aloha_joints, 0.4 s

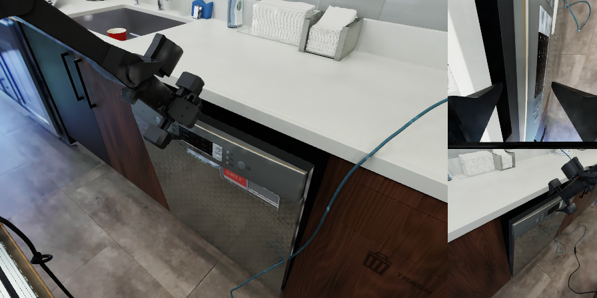R joints 4 121 76 -7 2 93, 518 27 -51, 62 0 -79, -79 0 -62, 86. Camera 122 -410 332, 60 49 -63, 64 -77 1
[0.062, 2.111, 1.320, -0.119, 0.033, 1.620, 1.00]

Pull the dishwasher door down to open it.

[0.057, 2.197, 1.574, -0.409, 0.019, 1.620, 1.00]
